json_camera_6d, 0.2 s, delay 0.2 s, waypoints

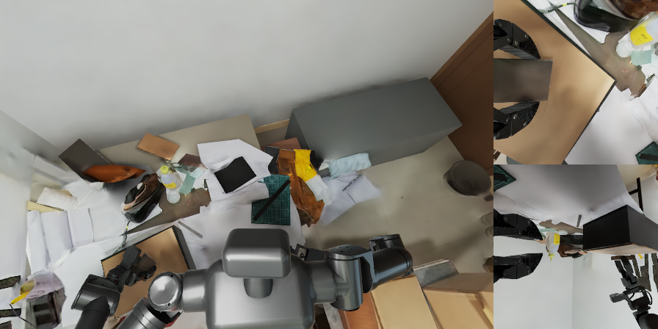R 49 353 1143, -92 -26 31, -16 -46 -87, 22. L -450 448 1117, 16 10 98, 89 41 -19, 70. Camera 1394, -1 -41 -91
{"right": {"position": [0.049, 0.353, 1.143], "rotation": [-0.365, 0.851, -0.378, -0.162, -0.458, -0.874], "gripper": 0.022}, "left": {"position": [-0.450, 0.448, 1.117], "rotation": [0.424, -0.905, 0.020, 0.891, 0.413, -0.186], "gripper": 0.070}}

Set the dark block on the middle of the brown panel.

{"right": {"position": [0.049, 0.353, 1.142], "rotation": [-0.364, 0.852, -0.377, -0.163, -0.456, -0.875], "gripper": 0.022}, "left": {"position": [-0.454, 0.457, 1.125], "rotation": [0.422, -0.906, 0.022, 0.892, 0.411, -0.189], "gripper": 0.054}}
